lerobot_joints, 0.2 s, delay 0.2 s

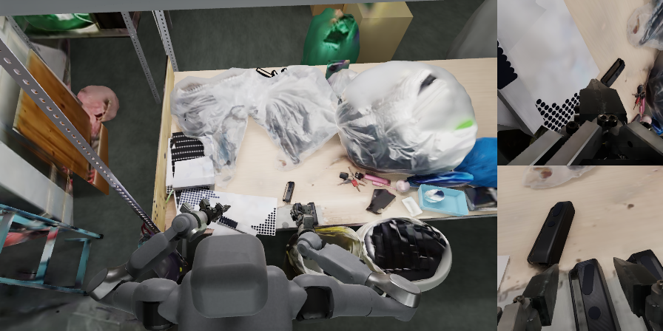R joints -66 22 -5 121 73 -4 47, 464 -310 58, 81 -5 -59, -6 -100 1, 52. L joints 40 -43 9 -130 -136 -9 -59, 427 33 166, 53 -53 -67, 47 -48 74, 0. Camera -85 -31 1395, 51 -2 -86, -3 -100 0
{"right_j1.pos": -66.5, "right_j2.pos": 21.6, "right_j3.pos": -5.4, "right_j4.pos": 120.8, "right_j5.pos": 73.3, "right_j6.pos": -3.8, "right_j7.pos": 46.5, "right_grip.pos": 59, "left_j1.pos": 39.8, "left_j2.pos": -42.8, "left_j3.pos": 9.2, "left_j4.pos": -129.8, "left_j5.pos": -136.5, "left_j6.pos": -8.7, "left_j7.pos": -59.4, "left_grip.pos": 0}

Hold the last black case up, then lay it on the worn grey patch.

{"right_j1.pos": -49.9, "right_j2.pos": 47.7, "right_j3.pos": -8.1, "right_j4.pos": 109.5, "right_j5.pos": 70.4, "right_j6.pos": -16.0, "right_j7.pos": 64.5, "right_grip.pos": 71, "left_j1.pos": 39.8, "left_j2.pos": -42.8, "left_j3.pos": 9.2, "left_j4.pos": -129.8, "left_j5.pos": -136.5, "left_j6.pos": -8.7, "left_j7.pos": -59.4, "left_grip.pos": 0}
